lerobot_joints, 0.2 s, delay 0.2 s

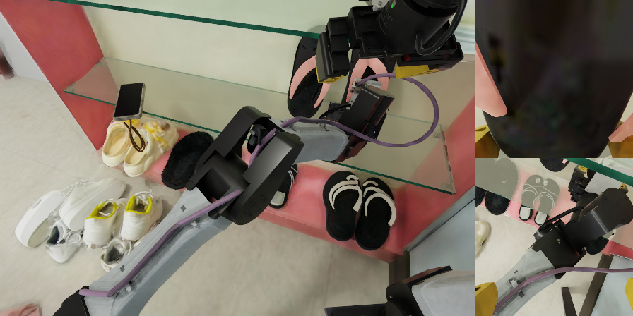R joints 15 78 98 -84 8 14, 273 -179 680, 44 -3 -90, -1 -100 3, 94. L joints -55 157 125 6 -25 -12, 466 -305 433, 82 -42 -38, -45 -89 1, 75. Camera -46 13 887, 65 -1 -76, -5 -100 -3
{"right_j1.pos": 15.4, "right_j2.pos": 78.0, "right_j3.pos": 97.8, "right_j4.pos": -84.5, "right_j5.pos": 8.4, "right_j6.pos": 13.9, "right_grip.pos": 100, "left_j1.pos": -54.6, "left_j2.pos": 156.5, "left_j3.pos": 125.3, "left_j4.pos": 6.3, "left_j5.pos": -25.2, "left_j6.pos": -11.8, "left_grip.pos": 79}

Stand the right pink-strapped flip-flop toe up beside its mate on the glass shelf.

{"right_j1.pos": 15.4, "right_j2.pos": 78.0, "right_j3.pos": 97.8, "right_j4.pos": -84.5, "right_j5.pos": 8.4, "right_j6.pos": 13.9, "right_grip.pos": 100, "left_j1.pos": -53.9, "left_j2.pos": 158.9, "left_j3.pos": 127.4, "left_j4.pos": 8.8, "left_j5.pos": -25.1, "left_j6.pos": -10.7, "left_grip.pos": 36}
